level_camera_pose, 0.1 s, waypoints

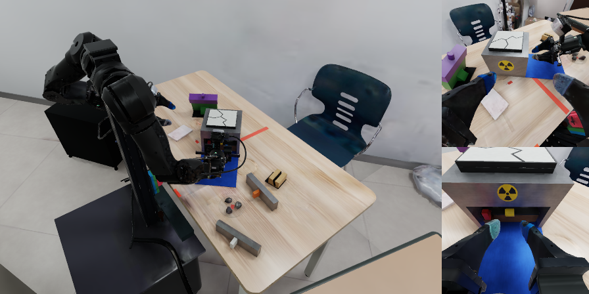R -6 758 821, 10 37 92, 99 0 -11, 33. L -194 647 881, 94 33 -2, -3 2 -100, 93. Camera 825, 0 68 73, 100 0 0
R499689455510537592599500489033 L451662470594533498497502400093

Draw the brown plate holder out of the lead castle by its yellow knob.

R499693464510537592599501488030
